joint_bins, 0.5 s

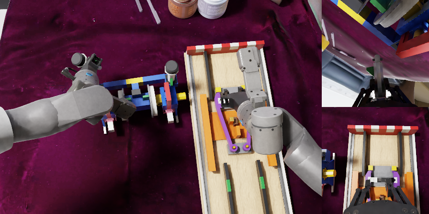R joints 40 46 -57 -106 99 41 -55, 503 -146 127, 60 13 -79, 21 -98 0, 29. L joints -99 37 128 -99 10 42 -41, 553 220 138, 64 17 -75, -67 61 -43, 18. Camera 126 13 1113, 32 2 -95, 6 -100 0

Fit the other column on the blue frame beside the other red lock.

128 128 128 128 128 128 128 106 106 125 151 102 179 100 101 0
